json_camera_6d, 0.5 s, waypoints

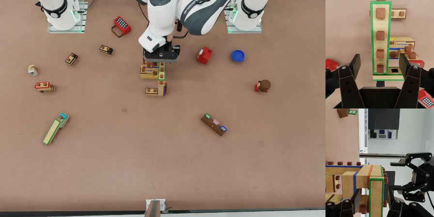R 1 -295 1024, -6 94 -33, 2 -33 -94, 51. L -1 -210 949, 0 32 95, -100 -3 1, 66. Camera 1050, 2 -32 -95
{"right": {"position": [0.001, -0.295, 1.024], "rotation": [0.998, 0.063, 0.003, 0.024, -0.327, -0.945], "gripper": 0.051}, "left": {"position": [-0.001, -0.210, 0.949], "rotation": [-0.034, 0.947, -0.321, -0.999, -0.030, 0.015], "gripper": 0.066}}

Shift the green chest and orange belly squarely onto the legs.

{"right": {"position": [0.001, -0.293, 1.020], "rotation": [0.999, 0.046, -0.003, 0.012, -0.325, -0.946], "gripper": 0.050}, "left": {"position": [0.001, -0.206, 0.958], "rotation": [-0.043, 0.945, -0.324, -0.999, -0.042, 0.009], "gripper": 0.065}}
